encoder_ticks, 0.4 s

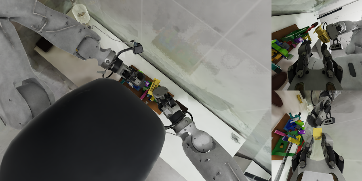R joints -143 36 117 -130 -85 27 -13, 311 -12 238, 23 96 -15, 32 7 94, 27. L joints -51 -43 77 -128 -55 -34 1, 304 57 223, 16 -92 -36, -31 -39 87, 31. Camera 156 -38 994, 14 12 -98, 65 -76 0
425,2458,3381,567,1086,2351,1901,27,1469,1559,2921,588,1423,1663,2058,31

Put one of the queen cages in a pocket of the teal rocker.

341,2466,3389,593,1065,2422,1897,0,1580,1610,2886,567,1124,1605,1915,34
